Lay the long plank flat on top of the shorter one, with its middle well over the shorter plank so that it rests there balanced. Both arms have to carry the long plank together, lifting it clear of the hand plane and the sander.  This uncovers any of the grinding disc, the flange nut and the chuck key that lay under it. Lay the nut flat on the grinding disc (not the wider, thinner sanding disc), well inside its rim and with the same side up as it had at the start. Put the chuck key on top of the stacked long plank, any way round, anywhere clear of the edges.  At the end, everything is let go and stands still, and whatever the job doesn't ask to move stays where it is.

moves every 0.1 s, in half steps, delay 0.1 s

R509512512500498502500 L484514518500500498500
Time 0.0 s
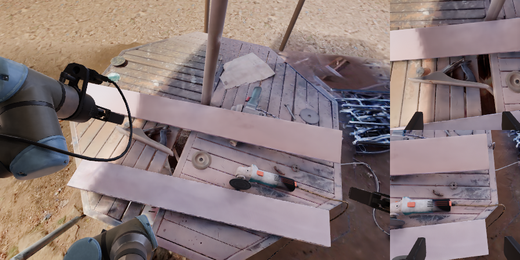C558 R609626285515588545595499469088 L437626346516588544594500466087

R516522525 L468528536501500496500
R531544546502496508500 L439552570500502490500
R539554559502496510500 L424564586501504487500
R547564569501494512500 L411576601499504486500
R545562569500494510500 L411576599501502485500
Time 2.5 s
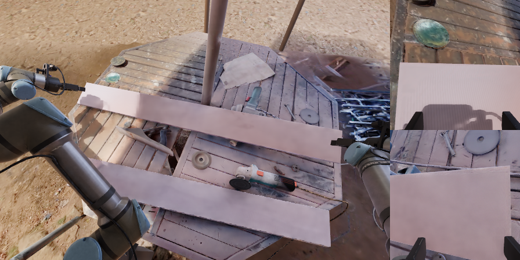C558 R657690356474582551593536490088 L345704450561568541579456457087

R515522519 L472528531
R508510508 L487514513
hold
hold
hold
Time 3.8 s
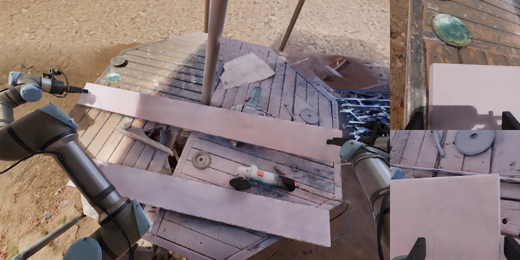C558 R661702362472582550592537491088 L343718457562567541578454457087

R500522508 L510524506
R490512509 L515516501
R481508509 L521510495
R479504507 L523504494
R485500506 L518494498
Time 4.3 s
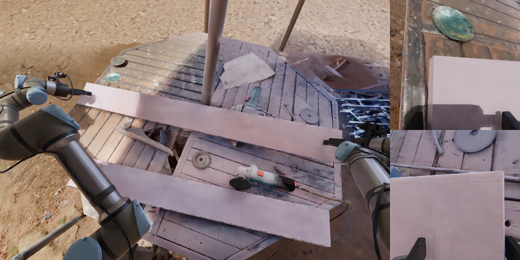C558 R658705363472582550592538491088 L346722457562567541578454457087

R491498504 L512494499
R491498504 L510494498
R491498504 L506494501
R493498504 L506494501
R491496506 L505494503
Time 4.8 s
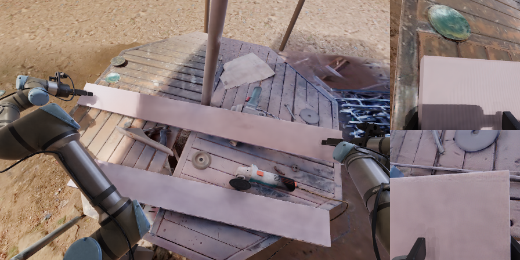C558 R658705363472582549592537490088 L347722456562567541578454457088

R493496506 L507494503
R493496506 L507494503
R493496506 L507494503
R493496506 L507494503
R493496506 L507494503
R491490506 L506486501
R492484508500498502500 L508478498498500500500
R492470510497498503500 L507462494
R493458514 L505448495494500501500
R494446516495498503500 L504434493492500502500
R492442516495496503500 L504428489491498504500
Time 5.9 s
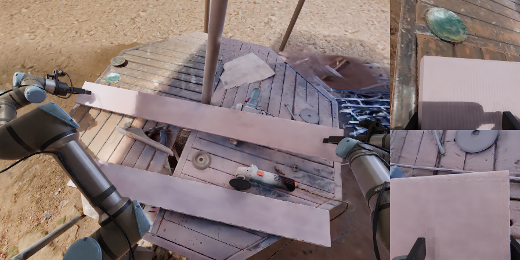C558 R658701364471583547592538489088 L346715454561569538578453460088

R495442505491496504500 L505428478493498504500
R495450495493496504500 L505432468493498504500
R494464477491496506500 L504446448491500504500
R494472466491496506500 L505454435489500505500
R493482452491496506500 L503464419489498505500
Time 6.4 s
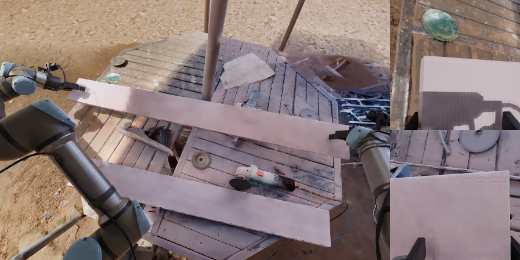C558 R659692359467586538591540487088 L345703443558575533581453465088

R494486448491496506500 L504466413489498505500
R494492442491496506500 L505470408489498505500
R494494440489496507500 L505470410489500505500
R492494440491498506500 L503472409488498503500
R492494440491498506500 L503470409488498503500
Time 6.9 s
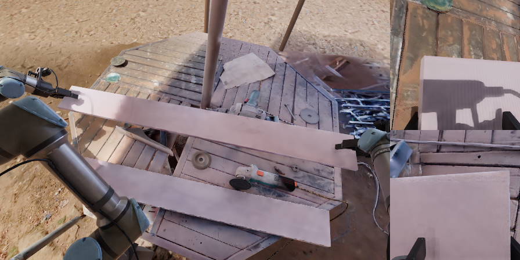C558 R659692346463588530589543485088 L344698425554579528583454470088

R493494452493498506500 L505474425490498502500
R493494463493496504500 L507478443493500504500
R492494485 L510486471
R493492496 L509490487
R491492506 L511494502
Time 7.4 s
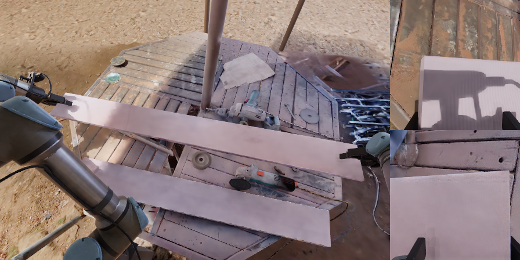C558 R659692338461589525589543484088 L343695413552582524585454473088

R491492506 L511494502
R492492508 L511494502
R491492506 L509494502
R491492506 L509494502
R491492506 L509494502
R492494508 L511494502
R491492488 L510492481
R493490469 L509490461
R493488434500500502500 L509486424
R493486417499498502500 L510482405498500499500
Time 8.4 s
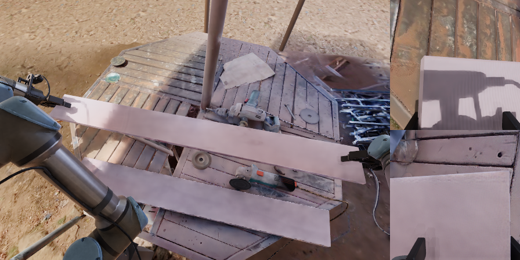C558 R660692329461589525589544484088 L343695404552582524585454473088

R492486399 L509480389496500501500
R493486401499498502500 L509480389
R492488399 L510480387496500501500
R493488401499500504500 L509480389
R494488399499498504500 L511480389496500499500
